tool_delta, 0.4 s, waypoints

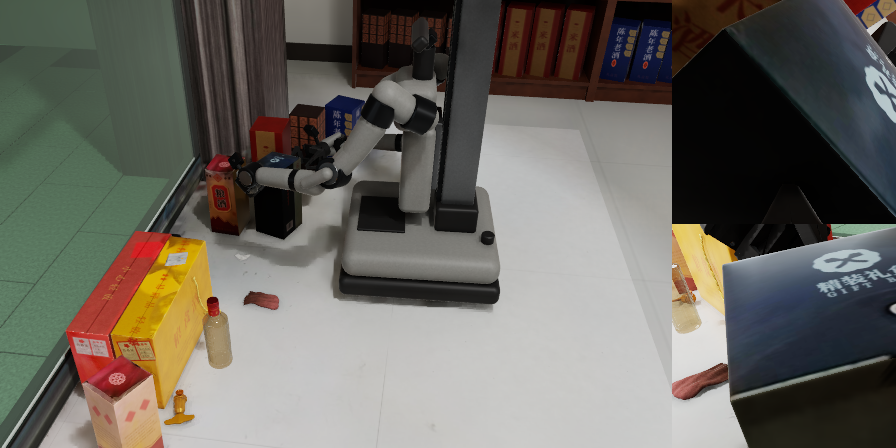R -130 1133 2023, -67 6 -74, -72 20 67, 90. L -239 1129 1936, 30 31 91, 69 -72 2, 0. Base. Camera 1379, 0 56 83, 100 0 0

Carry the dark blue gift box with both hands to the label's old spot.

R512495506501499500500 L507514495501501500500 B500500498
